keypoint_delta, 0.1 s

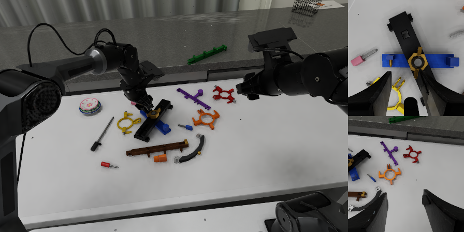R 175 338 438, -16 71 68, 97 -3 26, 45. L -116 504 573, 18 94 28, 64 10 -76, 38. Camera 582, -3 70 72, 100 4 0

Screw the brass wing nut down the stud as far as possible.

R500500500504500501496501498 L512498492497494537488491514
